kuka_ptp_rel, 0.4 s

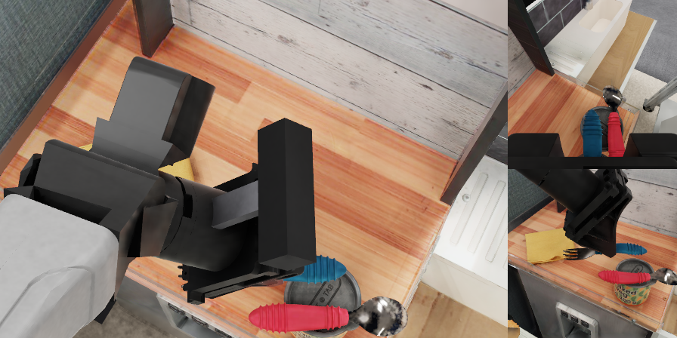R joints 7 86 58 -42 43 60, 310 -50 99, 34 -65 -68, -88 -48 2, 18. Camera 155 -120 754, 32 17 -93, 48 -88 0

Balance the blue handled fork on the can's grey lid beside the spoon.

PTP_REL {A1 -4.50, A2 0.85, A3 -1.59, A4 6.16, A5 -2.11, A6 -4.98}
GRIP(13.2)
